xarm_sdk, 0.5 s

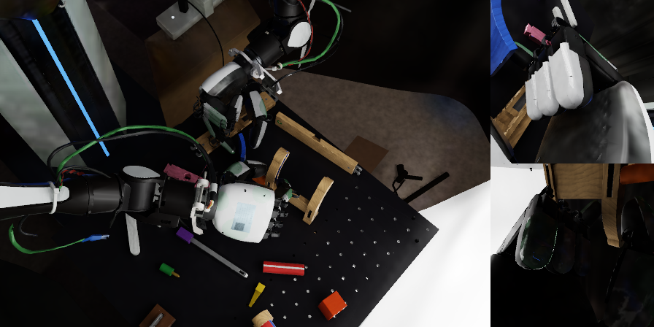R 446 83 79, -11 98 -18, -99 -11 1, 23, tips 38 96 69, 39 48 74, 24 75 5, 40 72 -8, 55 70 -20. L 355 105 46, 66 -39 -65, -50 -86 0, 24, tips 17 -98 81, 18 -47 82, 14 -73 18, 31 -73 7, 48 -74 -3. Camera 647 -201 913, -28 30 -91, 73 68 0
right.set_servo_cartesian([445.7, 83.4, 78.6, 176.7, 79.4, -86.6])
right.set_gripper_position(209)
right.move_thumb(38.5, 96.1, 69.4)
right.move_index(39.5, 47.8, 74.0)
right.move_middle(24.1, 74.7, 5.4)
right.move_ring(40.0, 72.2, -7.7)
right.move_little(55.1, 70.5, -19.5)
left.set_servo_cartesian([355.4, 105.2, 45.6, 179.6, -49.8, -29.9])
left.set_gripper_position(211)
left.move_thumb(16.7, -97.7, 81.2)
left.move_index(17.7, -47.2, 81.5)
left.move_middle(14.2, -73.1, 17.7)
left.move_ring(30.8, -73.5, 7.4)
left.move_little(47.7, -73.6, -3.0)

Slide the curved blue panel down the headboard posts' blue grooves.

right.set_servo_cartesian([444.9, 85.7, 77.2, 177.1, 79.6, -86.3])
right.set_gripper_position(0)
right.move_thumb(38.6, 91.6, 68.3)
right.move_index(39.3, 51.7, 72.5)
left.set_servo_cartesian([356.6, 102.3, 44.3, 179.5, -49.7, -29.9])
left.set_gripper_position(0)
left.move_thumb(17.9, -88.1, 78.3)
left.move_index(17.7, -55.2, 78.4)
